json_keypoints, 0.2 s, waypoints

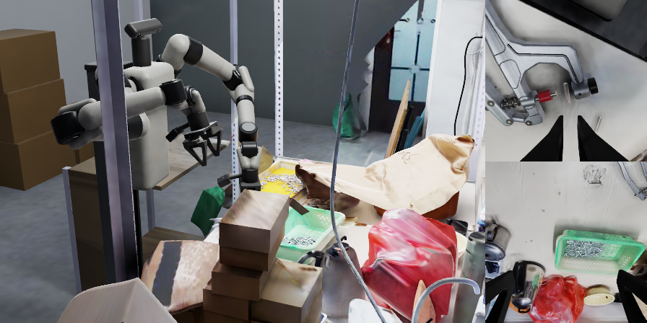R 305 -197 286, 31 -1 -95, 1 100 -1, 90. L 340 57 33, 0 0 -100, -41 91 0, 12. Camera 913 -1593 828, -32 88 -34, 94 34 0
{"right": {"points": [267.7, -195.7, 400.3, 304.4, -251.7, 286.7, 305.6, -142.1, 285.9]}, "left": {"points": [339.6, 56.5, 153.2, 333.0, 71.2, 33.3, 346.3, 42.0, 33.2]}}

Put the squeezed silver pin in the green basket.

{"right": {"points": [267.7, -195.7, 400.3, 304.4, -251.6, 286.7, 305.6, -142.3, 285.9]}, "left": {"points": [339.3, 56.4, 145.7, 331.6, 71.0, 25.8, 347.6, 42.5, 25.7]}}
